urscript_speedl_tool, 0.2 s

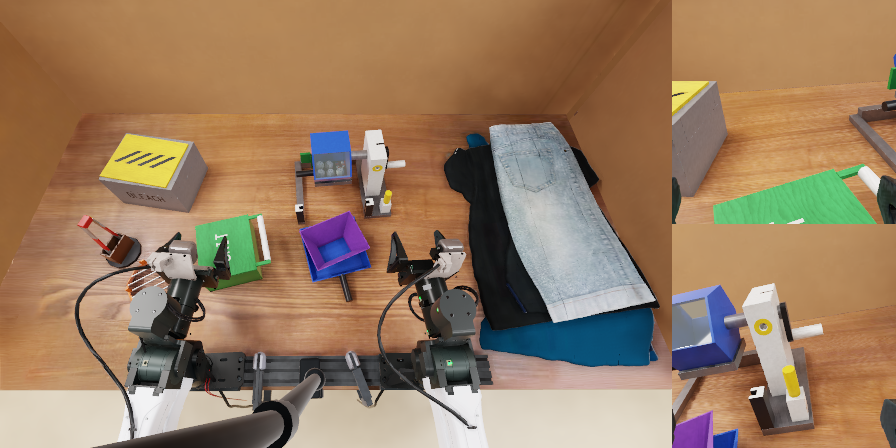R 168 619 290, -14 2 99, 97 22 13, 94. L -281 635 289, 7 9 99, 100 5 -7, 94. Camera 805, 0 89 46, 100 0 0

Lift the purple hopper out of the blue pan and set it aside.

speedl(in_tool([-0.009, -0.014, 0.016, 0.11, -0.28, 0.00]), a=5) # right
rq_move(20) # right
speedl(in_tool([-0.004, -0.026, 0.005, 0.08, -0.24, -0.10]), a=5) # left
rq_move(15) # left
